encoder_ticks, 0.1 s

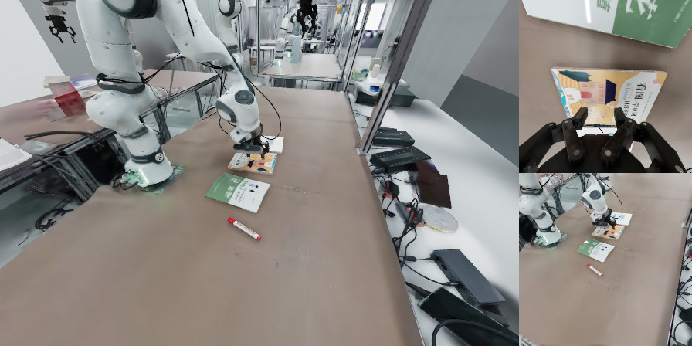R joints 8 14 18 -144 49 160 65, 421 243 44, 0 37 -93, -100 -9 -3, 55. Camera 649 -514 580, -20 74 -64, 96 27 0
2141,2205,2250,410,2607,3864,2785,55

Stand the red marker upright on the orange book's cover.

2132,2138,2206,375,2483,3821,2782,55
